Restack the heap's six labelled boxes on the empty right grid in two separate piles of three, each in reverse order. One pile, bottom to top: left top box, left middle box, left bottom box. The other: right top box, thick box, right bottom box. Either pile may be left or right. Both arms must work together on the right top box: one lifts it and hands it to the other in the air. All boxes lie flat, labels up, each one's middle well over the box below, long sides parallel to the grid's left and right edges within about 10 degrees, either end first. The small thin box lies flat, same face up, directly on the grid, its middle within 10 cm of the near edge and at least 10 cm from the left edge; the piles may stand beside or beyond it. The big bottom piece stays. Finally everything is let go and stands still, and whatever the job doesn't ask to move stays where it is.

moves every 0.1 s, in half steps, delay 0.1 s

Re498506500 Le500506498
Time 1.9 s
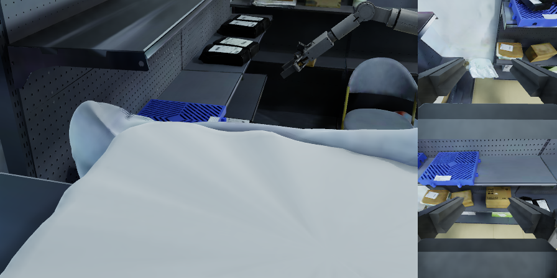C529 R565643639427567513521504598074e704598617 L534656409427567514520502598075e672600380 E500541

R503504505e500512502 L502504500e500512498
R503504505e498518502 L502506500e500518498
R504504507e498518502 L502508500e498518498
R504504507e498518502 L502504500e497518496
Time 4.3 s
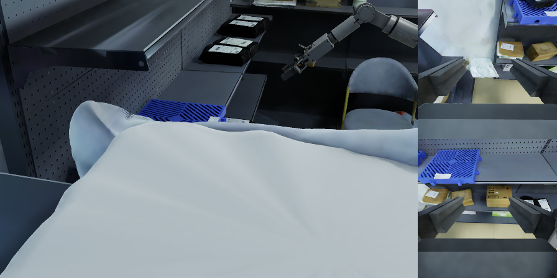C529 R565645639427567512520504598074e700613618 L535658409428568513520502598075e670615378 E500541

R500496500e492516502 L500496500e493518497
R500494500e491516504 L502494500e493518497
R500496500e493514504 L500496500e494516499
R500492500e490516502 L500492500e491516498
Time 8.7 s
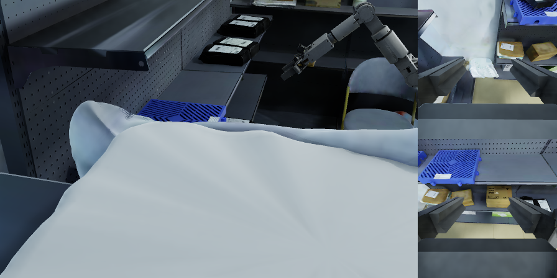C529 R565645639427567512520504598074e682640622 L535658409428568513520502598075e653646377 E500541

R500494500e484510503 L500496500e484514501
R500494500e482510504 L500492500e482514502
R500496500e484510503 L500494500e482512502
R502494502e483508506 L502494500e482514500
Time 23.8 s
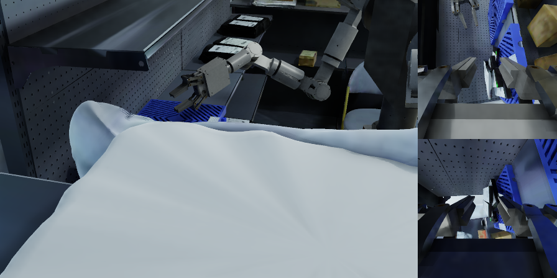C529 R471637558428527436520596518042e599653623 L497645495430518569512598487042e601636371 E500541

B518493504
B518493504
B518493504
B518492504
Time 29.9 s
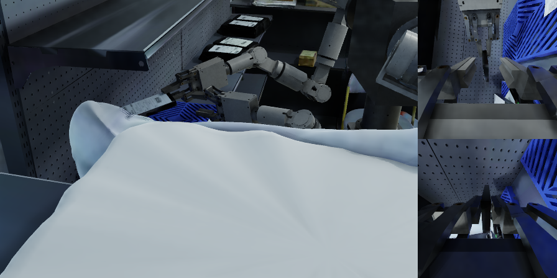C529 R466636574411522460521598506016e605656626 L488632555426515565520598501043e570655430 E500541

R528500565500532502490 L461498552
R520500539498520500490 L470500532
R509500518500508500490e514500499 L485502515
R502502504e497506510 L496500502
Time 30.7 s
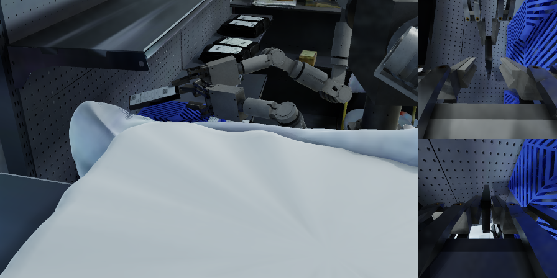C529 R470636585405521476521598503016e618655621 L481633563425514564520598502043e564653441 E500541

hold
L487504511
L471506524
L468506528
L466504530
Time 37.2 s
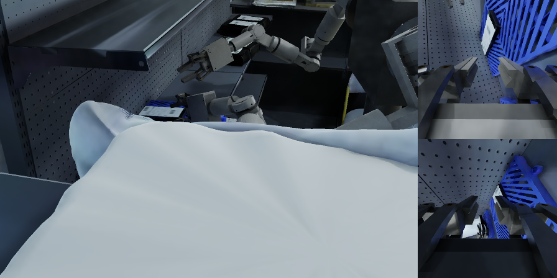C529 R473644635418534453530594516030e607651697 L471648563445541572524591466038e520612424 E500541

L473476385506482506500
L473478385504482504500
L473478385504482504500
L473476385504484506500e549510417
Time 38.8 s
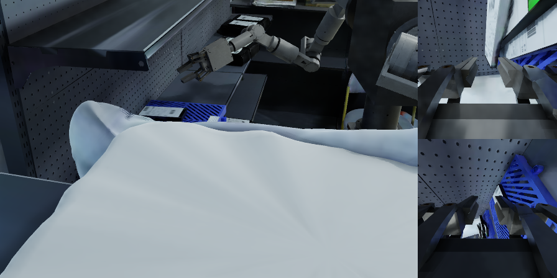C529 R472644635418534453530594516030e607651697 L448649472412522542520598492037e563619370 E500541

L475516514e499528524
L486508509
L494504504
hold
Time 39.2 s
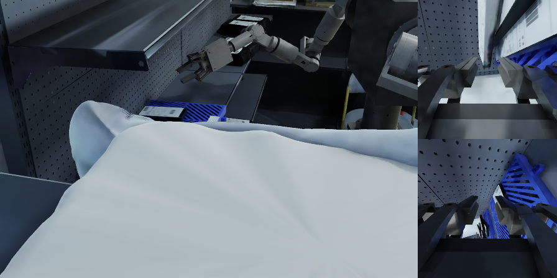C529 R472644634418534453530594516030e607651697 L444653473412522541521598492037e564624374 E500541

hold
hold
L484500507502500502500
L471502514
L469502516
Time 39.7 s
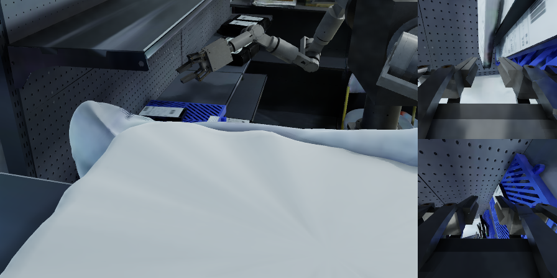C529 R472644634418534453530594516030e606651697 L442653474411521541520598493037e563625375 E500541

L471500516
L475500513
L479500511
L484500509500500502463
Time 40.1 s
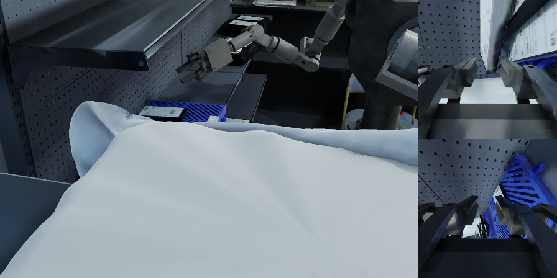C529 R472644634418534453530594516030e607651697 L435653476411521541519598493037e559626379 E500541

L488500507500500502463
L496500504500500500475
L500502500500500498484
L500502500500500500484
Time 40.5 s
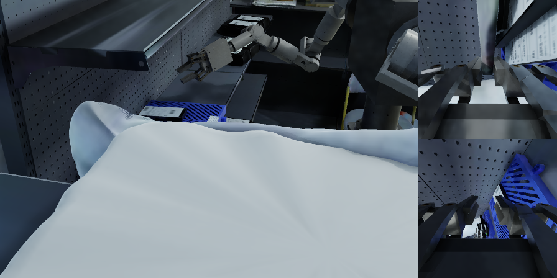C529 R472644634418534453530594516030e607651697 L433652478411520541519598494017e557627381 E500541

L500502502500502500484
L500486498
L500470500498500498490
L500466498494500494490
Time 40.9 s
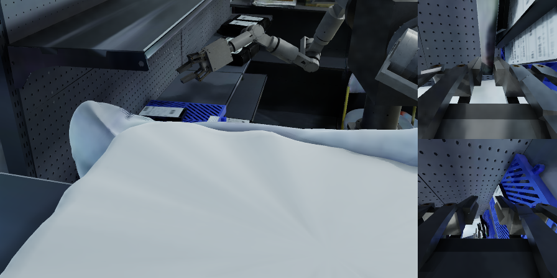C529 R472644634418534453530594516030e607651697 L434652478412521542520598493017e556625380 E500541

L500468498489502491490
L496480498494500494490
L496492498
hold
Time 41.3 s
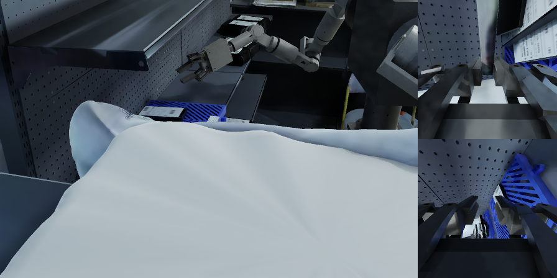C529 R472644634418534453530594516030e606651697 L434646477413526541523596487017e550615377 E500541

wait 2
L503494524500506500490
L509490548498514500490
L514484575496522500490
L520480597494528500490
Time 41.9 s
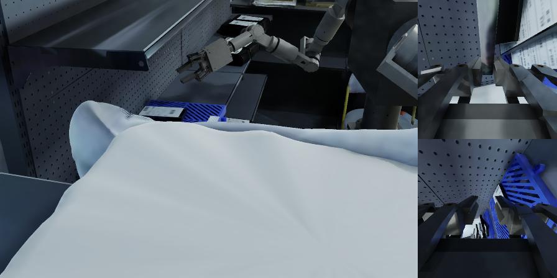C529 R472644634418534453530594516030e606651697 L435646484416528546523596484017e547614378 E500541

L520480611492532500490
L521482615492534500490
L521486617494534500490
L519492619494534500490
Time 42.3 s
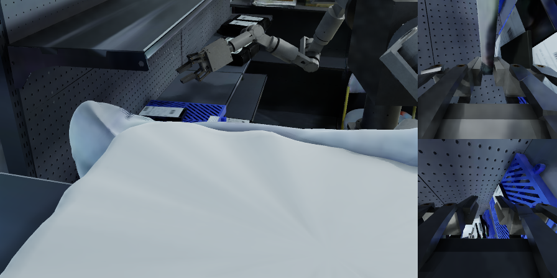C529 R472644634418534453530594516030e606651697 L441643508430531564518595473017e536607385 E500541

L521498619494534500490
L523498619494534502490
L525502621492536502490
L523504621492536500490
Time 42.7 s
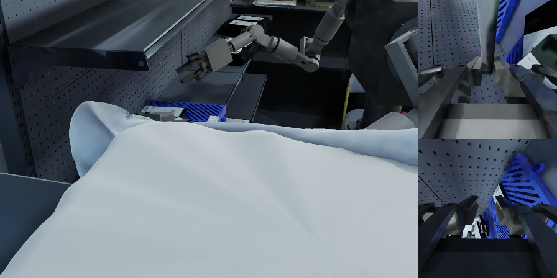C529 R472644634419534453530594516030e606651697 L446644534449535578509593464017e524600398 E500541

L521510617492534500490
L525512617492534502490
L525522617494534502490
L525526617494532500490
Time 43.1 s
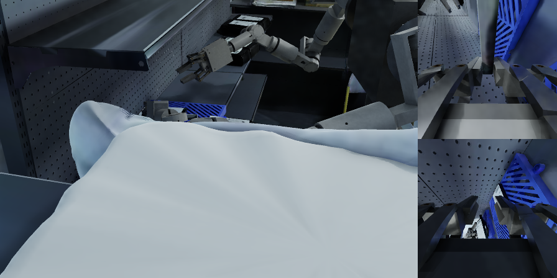C529 R472644634419534453530594516030e606651697 L450648559470540587498590457017e514594419 E500541

L528534601494528500490e489502623
L523536583494524500490
L513542547498512498490
L507546518
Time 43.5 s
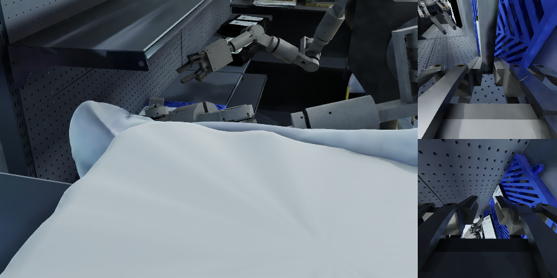C529 R472644634418534453530594516030e607651697 L454656578486544589490588455017e512596442 E500541

L502534504
L502520500
L502508500
hold
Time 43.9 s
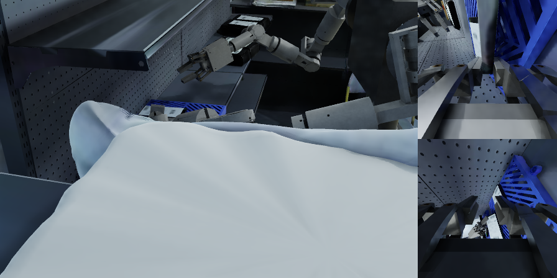C529 R473644635418534453530594516030e607651697 L455662579488544589489588454017e514600447 E500541

hold
hold
L498502500498500496514
L498504502494496492513
L498506502491494489519
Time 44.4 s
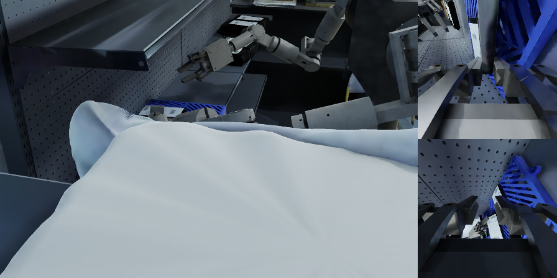C529 R473644635418534453530594516030e607651697 L455663579488546588492588453021e513600448 E500541

L494506502491494487512
L494504500491494487514
L496504500491494487509
L487500483496496494506
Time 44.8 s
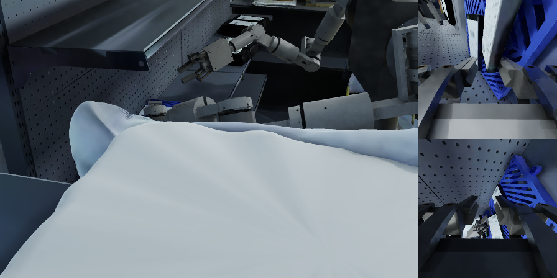C529 R473644635418534453530594516030e607651697 L454664580489553584505585447041e512595450 E500541

L480496467
L481488457
L485476455
L484458439498494498496
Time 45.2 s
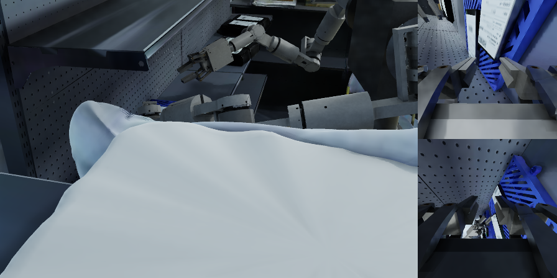C529 R473644635418534453530594516030e607651697 L451663573488553584505585447042e511591446 E500541

L485438427500490498500
L476440411500486502485
L468452398500480502487
L465464394502478500486
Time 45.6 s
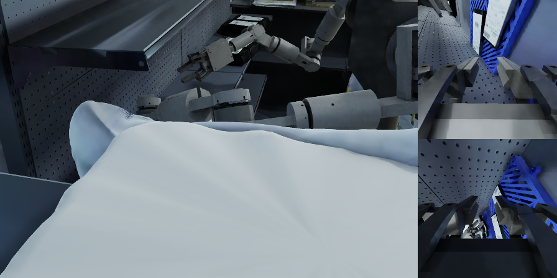C529 R473644635418534453530594516030e607651697 L447650554480553582511585448025e510581425 E500541

L463472392502478500495
L463484388500478500500
L465494386500478500500
L465498386500478500500
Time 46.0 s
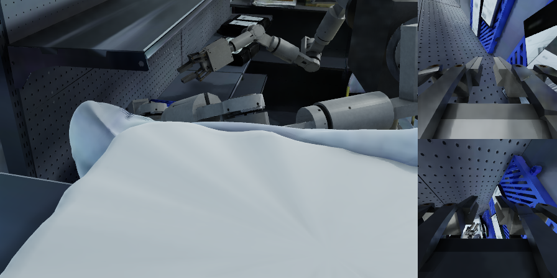C529 R473644635418534453530594516030e607651697 L441645534468552579517586451020e513576407 E500541

L465500386502476498500
L467500386502476498500
L467500386500478500500
L467498388500478500500
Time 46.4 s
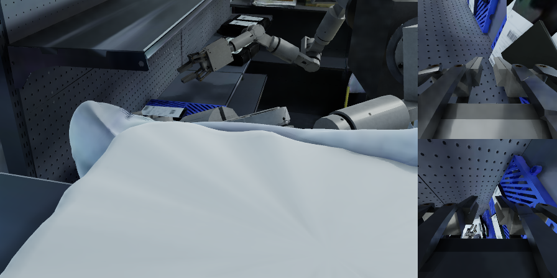C529 R473644635418534453530594516030e607651697 L434644510455551573524586455020e521575391 E500541

L469498392502478498500
L475506413502482498500
L480514433500486500500
L492528468500492498500
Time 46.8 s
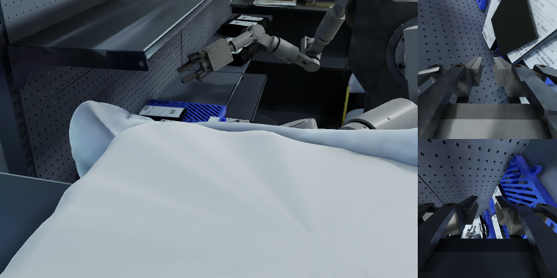C529 R473644635418534453530594516030e607651697 L428644489445550567530587460020e528575381 E500541

L502542500
L502534506e500534504
L502522506
L500514502
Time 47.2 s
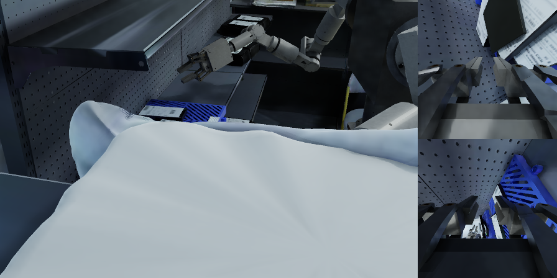C529 R473644635418534453530594516030e607651697 L428649488443550565532586461020e529580380 E500541

L500508500
L500504498
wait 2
R495502478500496498500 L508504504
R489504455500492498500 L519506509
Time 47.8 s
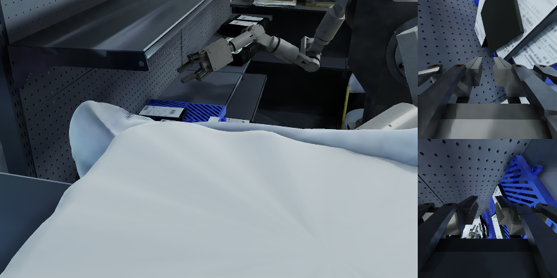C529 R472644634419534453530594516030e606651696 L428650488443550565532586461020e529581380 E500541

R479506425500488500500 L519508513
R474508403500486500500 L517508515
R473506391500486500500 L516504525
R471508388500484500500 L514502533
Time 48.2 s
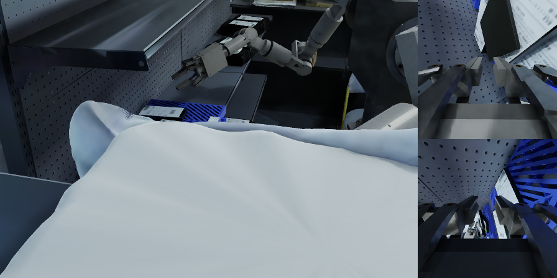C529 R468646618423535446529594519030e596653690 L431651492443550565532586461020e529581381 E500541

R471508384500484500500 L512500537
R471506384498484500500e443506423 L512500539
R473508383498484500500e447502423 L512498539
R473508383498484500500 L512500539
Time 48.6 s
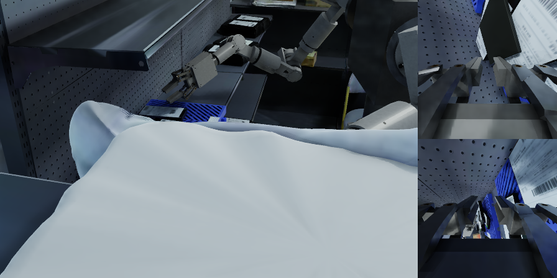C529 R462648593430535437527594522030e583654676 L434651499443550565532586461020e526580384 E500541

R473508383500484500495 L512500537
R473506385500484500495 L512500537
R471506386500484500500 L505496518
R471506386498484498500 L500490500
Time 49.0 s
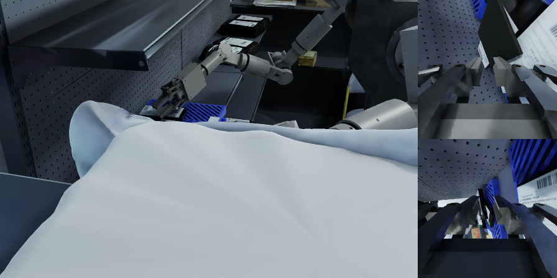C529 R456651568439535429524594526026e571652661 L437651506443550565532586461020e523578388 E500541

R471506390498486500500e451474423 L497474488
R473510393500486500500e457470423 L495460482
R475516419498492498500 L479470453506504504500
R475518447 L467490424510510507500
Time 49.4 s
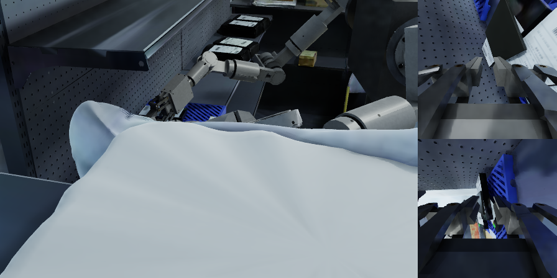C529 R450653546446535423521594528026e561646647 L436644505444549567530587462020e524576386 E500541

R482516469 L468520410506512506500
R491508483 L474524413508512503500
R496502492 L482518439508508502500
R498498496 L490516461506504500500
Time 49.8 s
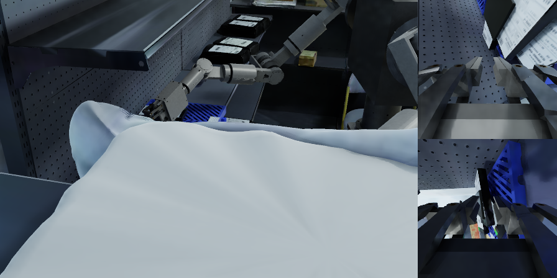C529 R446657539447535423521594528026e559644642 L428646484447542574523591465020e534590377 E500541

L497504486
L500504496
hold
hold
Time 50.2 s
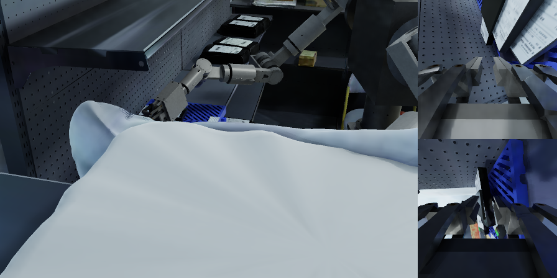C529 R446656539447535423521594528026e558643641 L429646483449540576522591466020e536592377 E500541

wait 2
L507496526496500496500
L517492549492498494500
L522480571488498495500
L526482581486496493500
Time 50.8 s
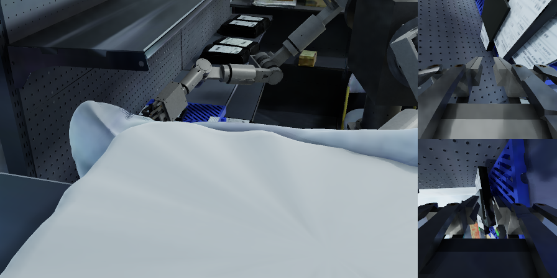C529 R446656538447535422521594528026e558643641 L433647492450547572528588462020e532587379 E500541

L515500557492498498500
L504522532
L505532514
L504524508
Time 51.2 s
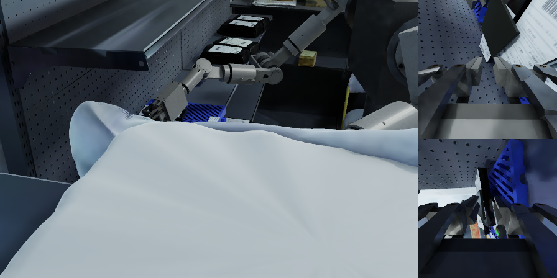C529 R446656539447535423521594528026e558643641 L435649501450550570529586459020e526580384 E500541

L500510504
L502504502
hold
hold
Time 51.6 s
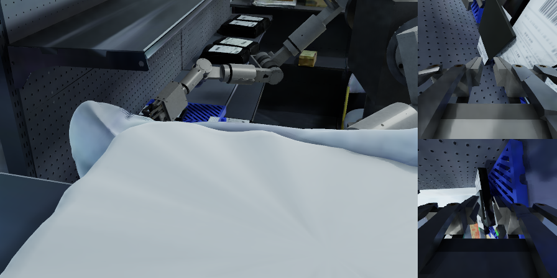C529 R446656539447535423521594528026e558643641 L435650502450550570529586459020e526582385 E500541

hold
L498506508
L499512516498500500500
R500502500500498500500 L506508528
R498502502500496500500 L508500534
R491500511500488502500 L510498531
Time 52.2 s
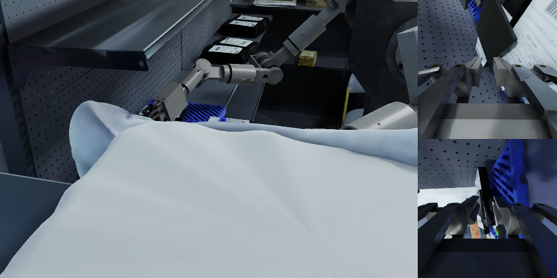C529 R446656538448535422521594528026e557643641 L435652505449551569529586458020e524582387 E500541

R485502517500480502500 L510498527
R483498515500484500500 L503488510
R486496509500488500500 L496482494
R492498500500492500500 L491470481
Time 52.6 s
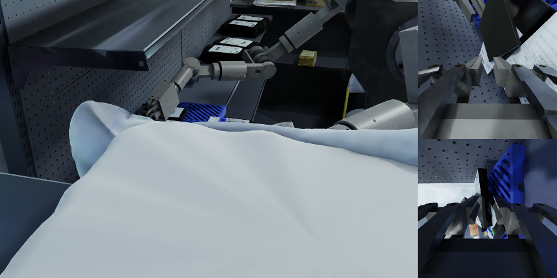C529 R444657541457535417516594531026e551638643 L437650510450551570529586458020e523580389 E500541

R496498494 L490458469
R498498496 L478474439506502506500
L467496412510504507500e553580447
L472526404508502502500
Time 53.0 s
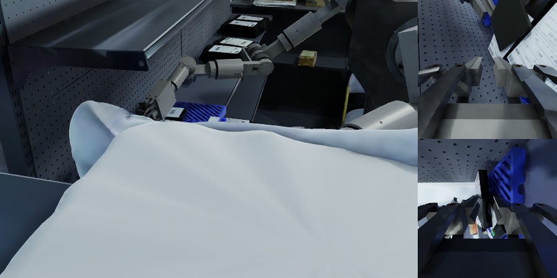C529 R443657542458535416516594531026e549636643 L433643502450547573524588460020e527581384 E500541

L477516417508502501500
L484510443506500502500
L490510463504500502500
L495504482
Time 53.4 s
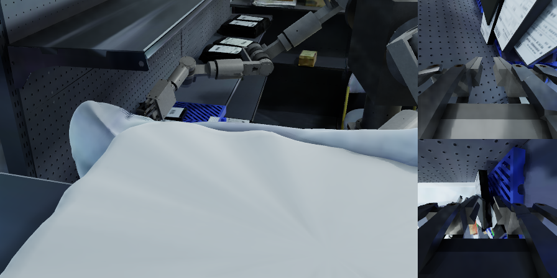C529 R443657542458535416516594531026e549636643 L427646485449542575522591464020e534591378 E500541

hold
hold
hold
R503504486498510500500
R506506474498520500500
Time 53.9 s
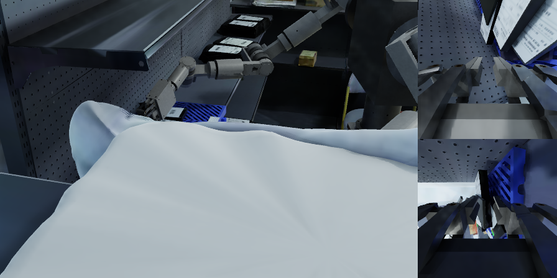C529 R442656541457534417516594530026e550636643 L427646484449542575522591464020e534592378 E500541

R508506467500516500500
R504506468500514500500
R492508472500508500500
R486500473
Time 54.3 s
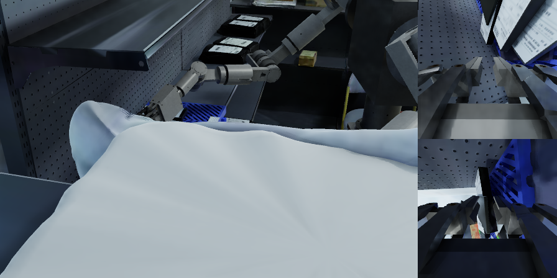C529 R443658533448534422520594527026e555640638 L427646484449542575522591464020e534592378 E500541

R487502481
R489498487
R496500492500500500473
R498500496500500500473
